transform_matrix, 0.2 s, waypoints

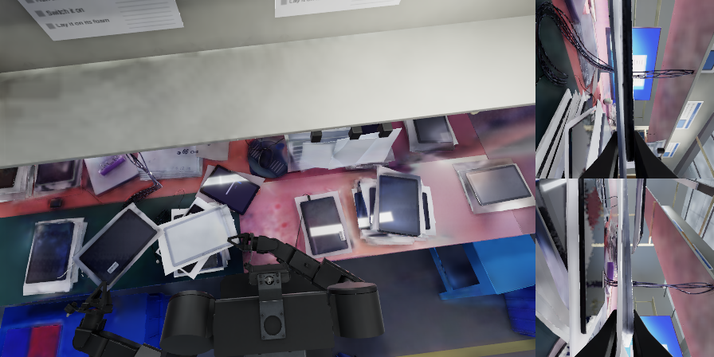R 259 143 140, 23 97 0, 0 0 100, 12. L 129 589 200, 98 -22 -1, 1 1 100, 12. Camera 65 -3 1262, 37 -2 -93, -8 -100 -1
right matrix: -0.974 0.000 0.227 0.259 0.227 -0.002 0.974 0.143 0.001 1.000 0.002 0.140; gripper: 0.012
left matrix: 0.216 0.011 0.976 0.129 0.976 0.006 -0.216 0.589 -0.008 1.000 -0.009 0.200; gripper: 0.012

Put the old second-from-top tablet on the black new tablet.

right matrix: -0.977 0.007 0.212 0.266 0.211 -0.005 0.977 0.178 0.008 1.000 0.003 0.126; gripper: 0.000
left matrix: 0.217 0.011 0.976 0.129 0.976 0.005 -0.217 0.589 -0.007 1.000 -0.010 0.200; gripper: 0.000
